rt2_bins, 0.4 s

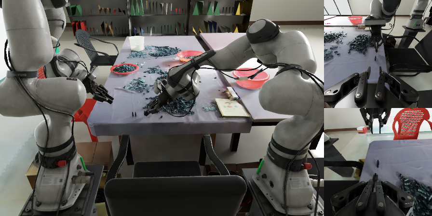R 471 127 22, -6 75 -65, 100 5 -4, 5. L 462 316 108, 4 -77 -64, -100 -5 0, 33. Camera -621 18 680, 87 2 -50, 2 -100 0

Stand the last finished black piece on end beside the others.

0 128 127 129 127 127 128 254 128 128 128 128 128 128 162
